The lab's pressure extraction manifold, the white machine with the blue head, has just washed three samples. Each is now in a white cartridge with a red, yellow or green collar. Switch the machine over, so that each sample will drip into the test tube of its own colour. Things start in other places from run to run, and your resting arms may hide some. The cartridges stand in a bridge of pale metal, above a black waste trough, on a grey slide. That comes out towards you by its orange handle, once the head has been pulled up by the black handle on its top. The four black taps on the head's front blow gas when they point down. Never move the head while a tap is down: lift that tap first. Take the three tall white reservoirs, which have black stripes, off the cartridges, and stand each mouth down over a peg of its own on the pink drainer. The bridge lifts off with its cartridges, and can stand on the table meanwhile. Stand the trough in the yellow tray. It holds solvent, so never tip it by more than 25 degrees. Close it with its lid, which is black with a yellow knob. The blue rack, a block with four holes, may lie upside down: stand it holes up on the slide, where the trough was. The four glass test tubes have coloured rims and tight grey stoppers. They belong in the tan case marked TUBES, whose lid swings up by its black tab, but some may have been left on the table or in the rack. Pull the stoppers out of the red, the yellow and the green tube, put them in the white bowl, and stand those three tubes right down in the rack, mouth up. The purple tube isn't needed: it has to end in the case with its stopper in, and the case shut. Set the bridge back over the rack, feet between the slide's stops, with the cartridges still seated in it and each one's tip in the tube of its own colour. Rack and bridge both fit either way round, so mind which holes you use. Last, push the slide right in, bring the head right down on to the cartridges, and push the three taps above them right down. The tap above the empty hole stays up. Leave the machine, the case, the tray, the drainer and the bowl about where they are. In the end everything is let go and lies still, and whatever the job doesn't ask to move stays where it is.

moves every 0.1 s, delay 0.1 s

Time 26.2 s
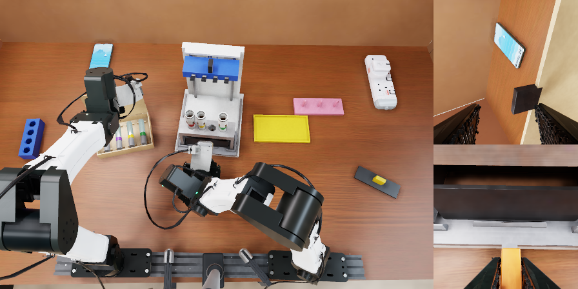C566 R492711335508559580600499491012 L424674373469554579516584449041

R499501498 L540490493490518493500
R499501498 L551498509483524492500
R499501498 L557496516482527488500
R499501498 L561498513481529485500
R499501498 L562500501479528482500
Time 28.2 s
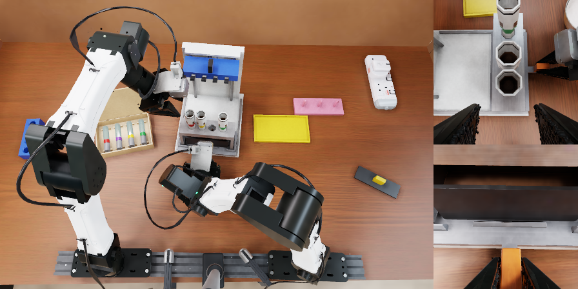C566 R492711335508559580600499491012 L477669352556583496488503401041

R499501498 L505506495497500500500
R500501498 L505505495497500500500
R500501498 L505505495497501500500
R500501498 L505505494497501500500
R500501498 L505505495497501500500
R500501498 L505505495497501500500
R499501498 L505505495497501500500
R499501498 L505505495497501500500
R500501498 L505505495
R500501498 L505505495
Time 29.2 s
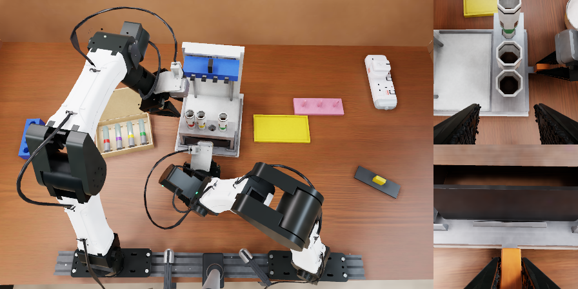C566 R492711335508559580600499491012 L477669351556583496488503401041

R499501499 L503504496
R500501498 L501503497
R500501498 L501501497
R500501498 L501501497
R500501499 L501501498
R499501498 L501501498
R500501498 L501501498
L501501498
R500501498 L501501498
R499501498 L501501498
R499501498 L501501498
R500501498 L501501498
R499501498
R499501498 L505507499
R499501498 L510514500
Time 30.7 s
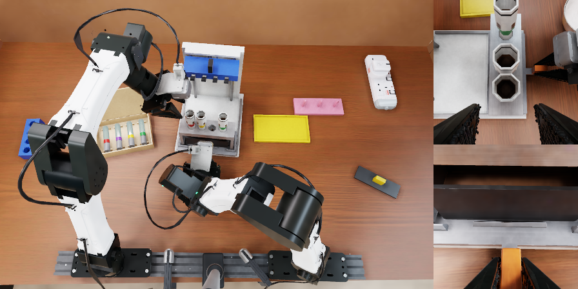C566 R492711335508559580600499491012 L478671350556583494488501401041

R499501498 L513517499
R499501498 L514516499
R499501498 L511515499
R499501498 L510515500
R499501498 L506510500
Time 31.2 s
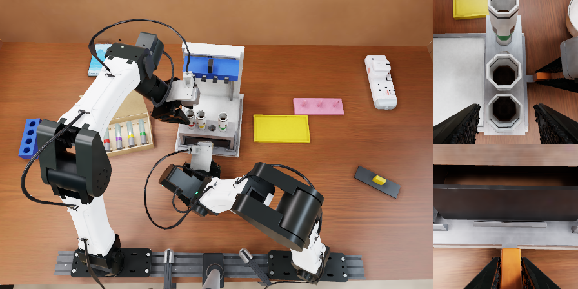C566 R492711335508559580600499491012 L484678350556583493487500401040

R500501498 L502505500
R499501498
R499501498 L500500502
R499501498 L500500502
R499501498 L500500502
R499501498 L500500502
R499501498 L500500502
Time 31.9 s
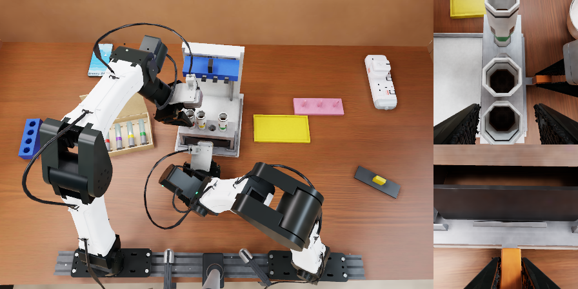C566 R492711335508559580600499491012 L484679350556583493488500401040

R499501498
R499501498
R500501498
R499501498499499500519 L499500500500500500460
R499501498499499500519 L499500500500500500460
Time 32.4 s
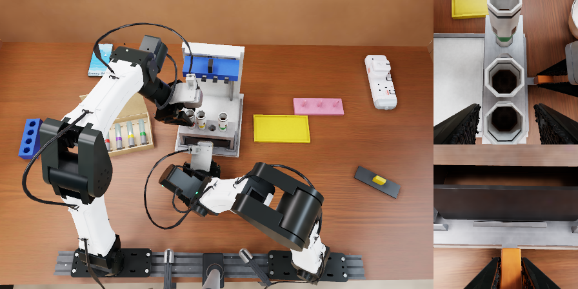C566 R492712335508560580600499491015 L484679350556583493488500401025

R500501499499500500514 L499500500500500500476
R502496505 L500500500500500500476
R503494507503503500500 L500500500500500500476
R503493508503503500500
R499473510505504503500 L500486503502500500490
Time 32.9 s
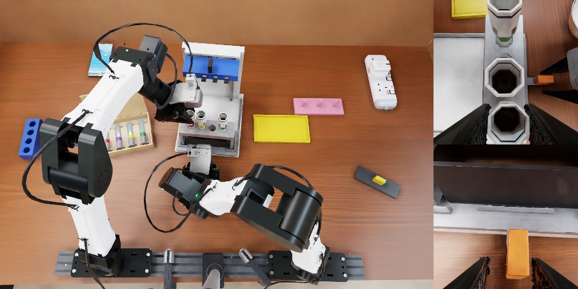C566 R491713333505562578600498494029 L484679350556583493488500401025

R494452512507504506500 L500472505504500499490
R491440508508504508500 L499458506502497497490
R486431505510504512500 L499449505501494494490
R486443496507501521527 L497458497494486492490
R490457490504499528527 L494469490487478490490
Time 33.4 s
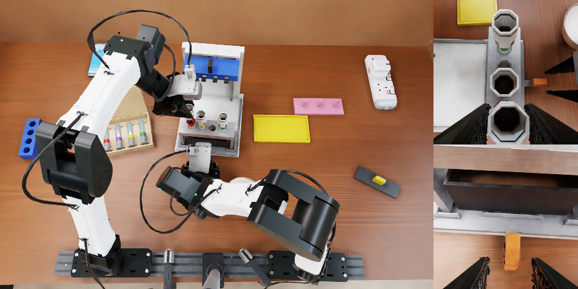C566 R489701329499562579600507496049 L484669350558581493495495400025

R494463485501497534512 L492476486481472489490
R494465483500495536500 L494479483477469488490
R492461481500493538500 L496481484475469487490
R492460480500492538500 L497484485473468487490
R495459477499490537500 L497485485472469488490
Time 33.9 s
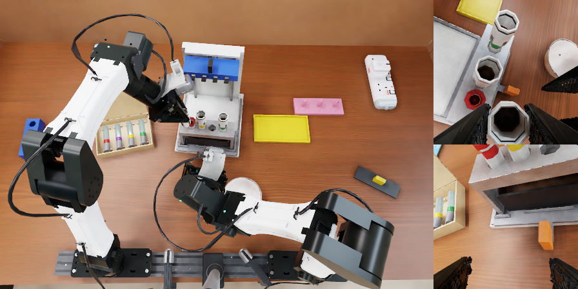C566 R486691320462551577584554506055 L481669344566574490529462412025

R497459475499489537500 L497484485472469488490
R500458473500488536500 L498483485472470488490
R502458471500486535500 L497483485471470487490
R503465474501487531500 L497483485470470487490
R503470477501488528500 L497484485470471488490
